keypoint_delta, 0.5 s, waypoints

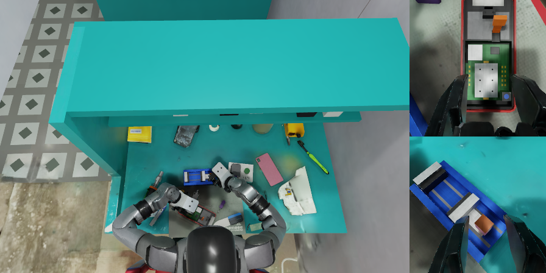R 50 1118 305, -55 67 49, 67 1 74, 32. L -46 1129 164, 45 86 -24, -47 0 -89, 39. Camera 1188, 1 92 39, 100 -1 0

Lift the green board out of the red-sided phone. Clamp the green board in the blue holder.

R499500500504501503498501496 L499509502495501497499501505
